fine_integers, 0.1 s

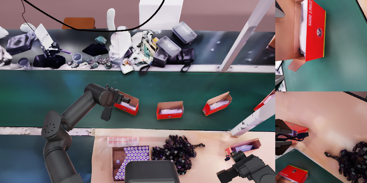R 224 -423 191, 37 -9 -92, 81 52 27, 17. L 572 155 115, 44 -17 -88, 36 93 0, 107. Camera 18 25 1304, 44 2 -90, 2 -100 -1
22413,-42347,19122,13705,23970,1467,1712,57182,15520,11510,4914,26146,-1218,10660

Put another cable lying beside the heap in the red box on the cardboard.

22690,-43660,19576,10462,24335,750,204,57179,15521,11508,4915,26147,-1218,10660
